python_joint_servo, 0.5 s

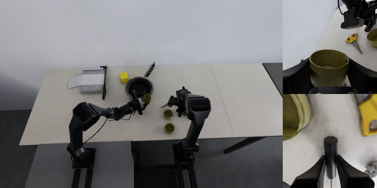R joints 2 107 -49 -13 44 -54, 271 -346 26, -12 -18 -98, 88 -47 -3, 22. L joints -45 113 -45 11 -50 42, 320 -86 153, 55 -80 -24, -66 -25 -70, 60. Camera -191 -31 1031, 53 -3 -85, -5 -100 0
right.servo_j([0.030, 1.865, -0.863, -0.223, 0.769, -0.946])
right.gripper.move(0.022)
left.servo_j([-0.782, 1.965, -0.791, 0.186, -0.875, 0.733])
left.gripper.move(0.060)

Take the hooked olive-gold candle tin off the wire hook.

right.servo_j([0.030, 1.865, -0.863, -0.222, 0.769, -0.945])
right.gripper.move(0.048)
left.gripper.move(0.020)
